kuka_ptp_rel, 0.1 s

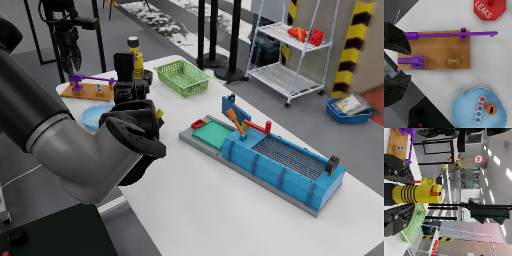R joints -45 -51 84 -116 -46 -11 -9, 407 75 221, 50 86 -10, 87 -50 1, 33. L joints -69 89 -78 -127 69 77 -13, 276 403 111, 1 -3 -100, -66 -75 2, 39. Camera 63 -853 722, 40 70 -59, 87 -50 0

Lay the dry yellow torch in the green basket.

R: GRIP(0.0)
L: PTP_REL {A1 0.20, A2 4.23, A3 -0.49, A4 -1.86, A5 -3.39, A6 -9.29, A7 -6.03}
L: GRIP(58.3)
